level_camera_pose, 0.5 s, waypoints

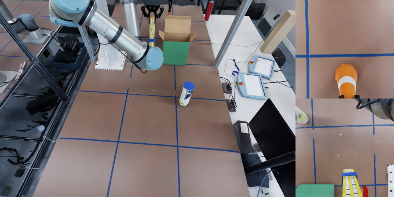R 27 504 944, 0 100 0, -100 0 9, 33. L 243 821 1776, 0 100 0, -9 0 -100, 21. Camera 995, 0 82 57, 100 0 0
R507626486500600500400500509033 L561705694500600500491500400021

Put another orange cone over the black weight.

R507626486500600500400500509000 L565690685500600500491500400000
